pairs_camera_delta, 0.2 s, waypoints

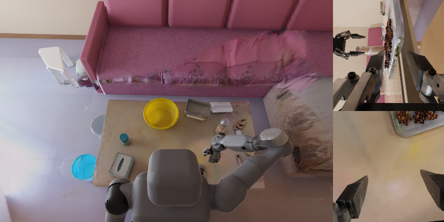R 321 338 1441, -2 49 87, -98 -16 7, 73. L 118 599 1397, 82 -45 36, -7 53 84, 30. Camera 1523, 1 -49 -87

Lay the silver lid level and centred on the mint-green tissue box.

R: position x=+7 y=-8 z=-6 rotation rx=+0.2 ry=-0.1 rz=-0.2 grip=-1 | L: position x=+4 y=+2 z=+7 rotation rx=+0.8 ry=+0.4 rz=-0.7 grip=-1
